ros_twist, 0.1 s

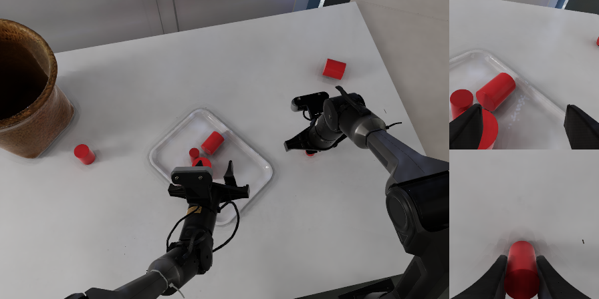R 375 -276 40, 9 1 -100, 7 -100 0, 23. L 349 -36 108, 83 -36 -42, -28 -93 23, 66. Camera 83 -1 901, 35 -7 -93, -20 -98 0

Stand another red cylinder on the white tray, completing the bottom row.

right_twist: {linear: {x: 0.001, y: 0.008, z: 0.062}, angular: {x: 0.00, y: 0.00, z: 0.00}}
right_gripper: {position: 0.000}
left_twist: {linear: {x: 0.004, y: -0.054, z: 0.019}, angular: {x: -0.33, y: 0.56, z: -0.24}}
left_gripper: {position: 0.064}
